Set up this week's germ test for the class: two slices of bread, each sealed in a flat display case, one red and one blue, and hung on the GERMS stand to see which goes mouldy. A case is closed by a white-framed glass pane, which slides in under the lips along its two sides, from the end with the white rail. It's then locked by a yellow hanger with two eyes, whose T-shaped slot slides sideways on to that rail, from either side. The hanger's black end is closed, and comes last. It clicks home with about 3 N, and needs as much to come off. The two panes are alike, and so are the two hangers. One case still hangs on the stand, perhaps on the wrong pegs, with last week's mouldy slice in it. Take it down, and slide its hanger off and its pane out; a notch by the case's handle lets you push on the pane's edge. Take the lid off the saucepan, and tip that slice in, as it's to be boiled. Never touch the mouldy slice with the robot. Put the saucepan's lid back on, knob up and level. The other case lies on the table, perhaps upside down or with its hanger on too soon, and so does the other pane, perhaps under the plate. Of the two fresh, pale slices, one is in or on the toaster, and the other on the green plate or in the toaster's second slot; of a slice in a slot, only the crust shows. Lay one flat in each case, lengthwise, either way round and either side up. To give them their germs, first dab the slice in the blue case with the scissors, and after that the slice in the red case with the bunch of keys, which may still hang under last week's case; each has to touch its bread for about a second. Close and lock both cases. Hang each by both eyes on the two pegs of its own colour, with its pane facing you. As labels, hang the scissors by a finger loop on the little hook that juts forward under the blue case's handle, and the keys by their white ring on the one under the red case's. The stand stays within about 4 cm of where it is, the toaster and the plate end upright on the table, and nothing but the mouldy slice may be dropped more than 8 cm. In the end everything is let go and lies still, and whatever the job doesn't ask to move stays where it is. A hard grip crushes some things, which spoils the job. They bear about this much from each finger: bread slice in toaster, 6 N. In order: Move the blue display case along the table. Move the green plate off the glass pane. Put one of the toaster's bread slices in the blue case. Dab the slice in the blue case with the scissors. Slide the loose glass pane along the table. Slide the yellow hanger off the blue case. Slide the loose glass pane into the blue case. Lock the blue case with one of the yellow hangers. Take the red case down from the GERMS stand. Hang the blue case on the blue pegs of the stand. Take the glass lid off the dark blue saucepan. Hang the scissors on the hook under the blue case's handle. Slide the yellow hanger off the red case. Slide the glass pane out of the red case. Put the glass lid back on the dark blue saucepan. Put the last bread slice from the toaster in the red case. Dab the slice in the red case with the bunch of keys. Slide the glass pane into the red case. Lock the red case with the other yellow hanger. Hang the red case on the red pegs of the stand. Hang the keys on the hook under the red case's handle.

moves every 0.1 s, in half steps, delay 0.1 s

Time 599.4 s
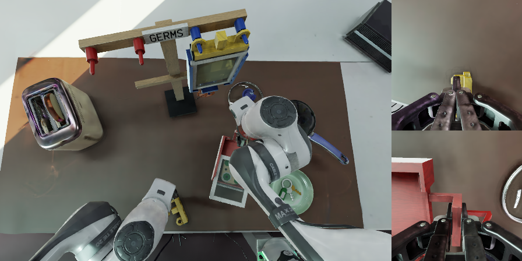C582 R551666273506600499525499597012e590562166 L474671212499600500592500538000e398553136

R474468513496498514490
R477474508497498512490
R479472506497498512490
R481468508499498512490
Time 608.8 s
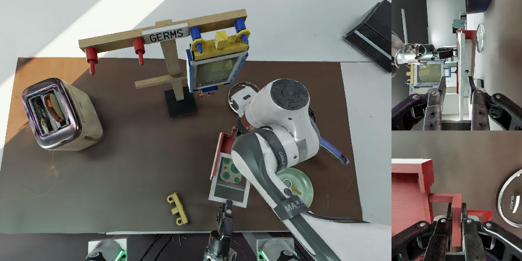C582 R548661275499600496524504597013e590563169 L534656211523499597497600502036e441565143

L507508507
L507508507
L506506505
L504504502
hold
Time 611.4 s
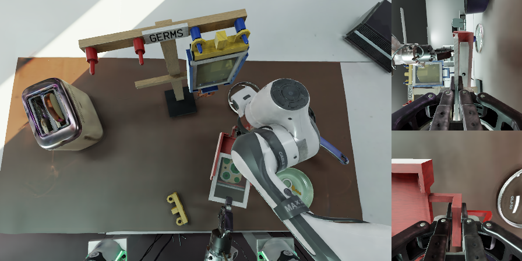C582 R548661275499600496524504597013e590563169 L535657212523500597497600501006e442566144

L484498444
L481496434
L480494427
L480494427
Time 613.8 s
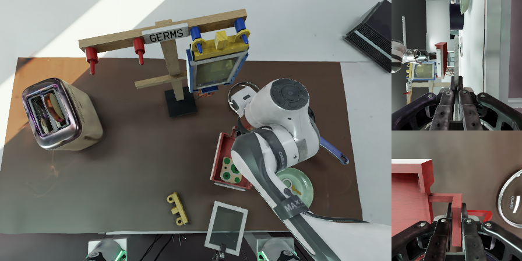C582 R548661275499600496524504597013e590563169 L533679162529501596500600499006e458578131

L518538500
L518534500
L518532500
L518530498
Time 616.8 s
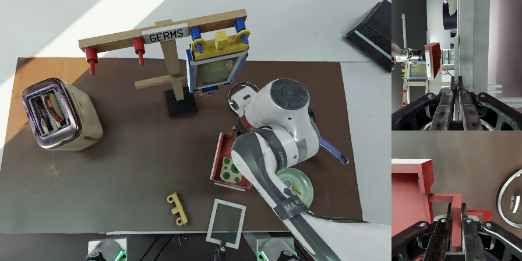C582 R548661275499600496524504597012e590563169 L535690162527499596501600501013e467587129

L496500500498500502526
L496506500498500504513
L494510499
L496512500
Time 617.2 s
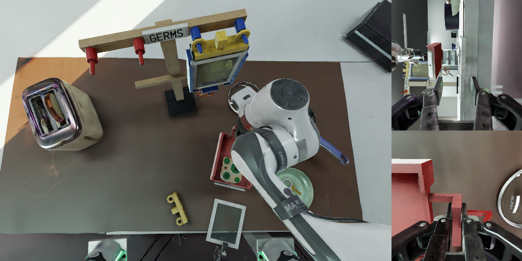C582 R548661275499600496524504597012e590563169 L535688162527499596501600501046e466586129

L498510500
L500506500
hold
hold
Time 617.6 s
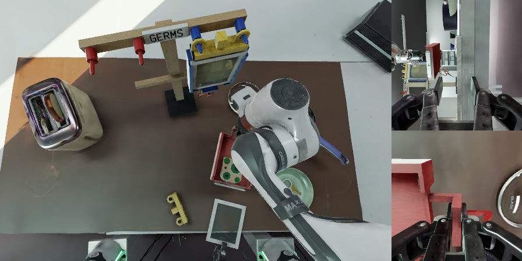C582 R548661275499600496524504597012e590563169 L535690162527500596500600500046e466586129

hold
L494500481
L488500460
L480488440
L476474429
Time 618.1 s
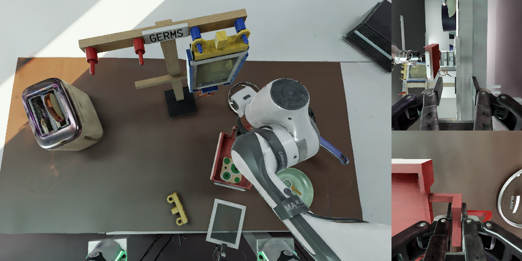C582 R548661275499600496524504597012e590563169 L535690159528502596499600499046e466586128

L478426445
L483384468504498498500
L468358502501492494500
L449346529497486490500
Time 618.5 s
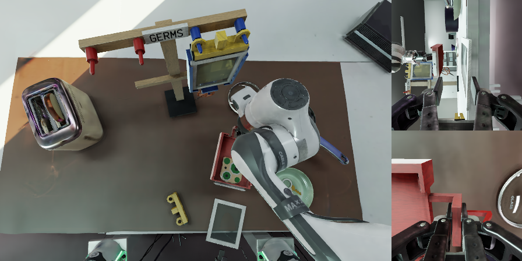C582 R548661275499600496524504597012e590563169 L534682151528502596499600498046e462582126

L427376546492482485500
L418410555488480485500
L413440559486480484500
L433468543489486487500
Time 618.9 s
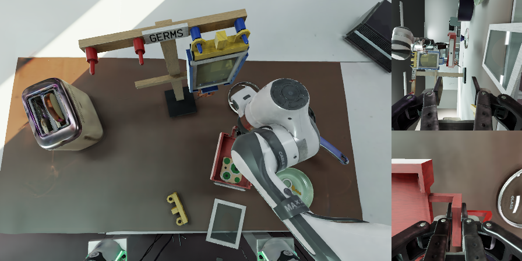C582 R548661275499600496524504597012e590563169 L526663157519503598506600495046e448569127

L433474541488484485500
L427476540486482480500
L421470546484480478500
L438472535488484481500
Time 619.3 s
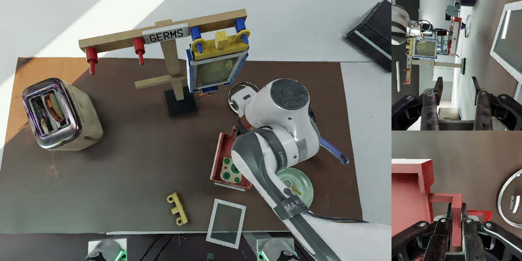C582 R548661275499600496524504597012e590563169 L517659164512508599512599490046e438563128

L433466539488484481500
L429464541488482479500
L421462546486480478500
L436470537488484481500
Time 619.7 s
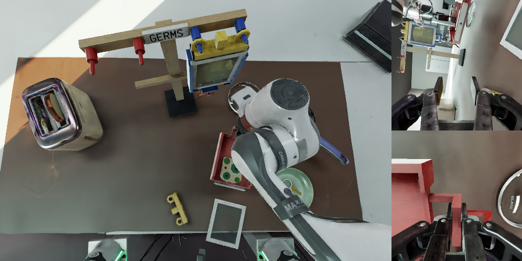C582 R548661275499600496524504597012e590563169 L508655170504513599520597486046e428558129

L433466541488482481500
L429466543486480478500
L422464548484478476500
L438470537488484481500
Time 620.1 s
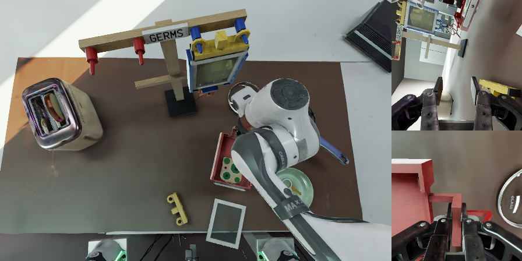C582 R548661275499600496524504597012e590563169 L499650176497519598528594483046e416555128

L433466539488484481500
L429466541486482480500
L423462546484478480500
L438468535488484485500
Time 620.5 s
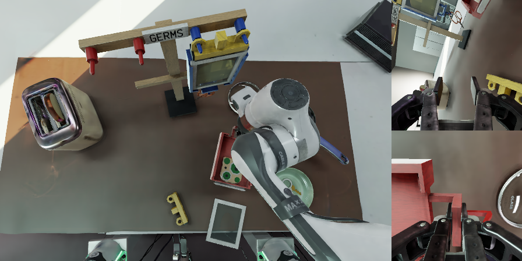C582 R548661275499600496524504597012e590563169 L490646183490524596538591481046e404554126

L436466537486484484500
L432466537486482482500
L423464544484480480500
L438470533486484484500
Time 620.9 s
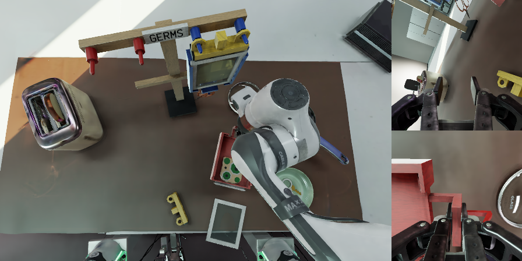C582 R548661275499600496524504597012e590563169 L481641189484531594546586480046e392554125

L436468535486484484500
L434466537484484482500
L425464542484480482500
L440472532486484484500
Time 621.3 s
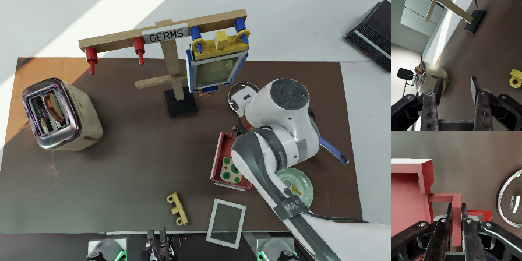C582 R548661275500600496524504597012e590563169 L471636197477538590555581480046e380557123

L438470533486484484500
L434470533484484482500
L427466540482482480500
L440474532486486484500
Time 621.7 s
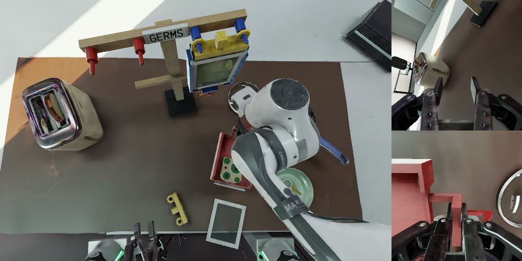C582 R548661275500600496524504597012e590563169 L464631202473544586562576480046e372559121

L438472531484486482500
L434472533484484482500
L427468540482480480500
L442474530486484484500
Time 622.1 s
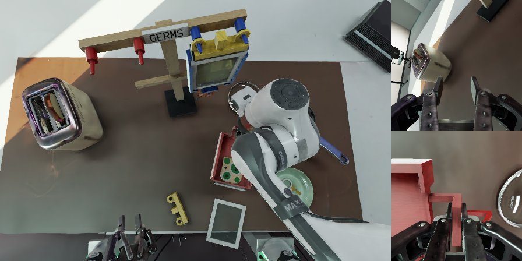C582 R548661275500600496524504597012e590563169 L455627209470551581569570481046e364563119

L442470532486484482500
L446468530486484482500
L448466533484484482500
L452468531484486484500
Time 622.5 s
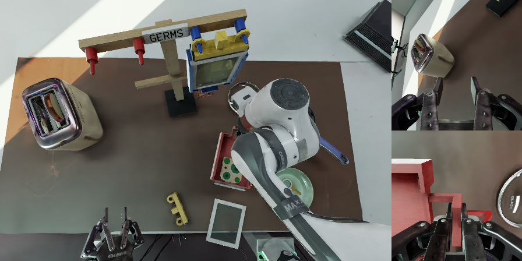C582 R548661275500600496524504597012e590563169 L446624214467557575575564484046e359567117

L465474522487490487500
L472478517489490489500
L476482514491492491500
L479482512491492491500
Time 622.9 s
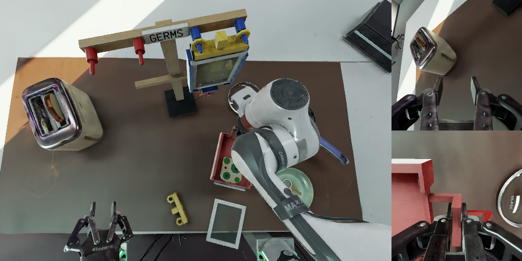C582 R548661275500600496524504597012e590563169 L440621218467562571579560485046e356569115

L481484512491492491500
L481484510491494491500
L481484510491494493500
L481484508493494493500
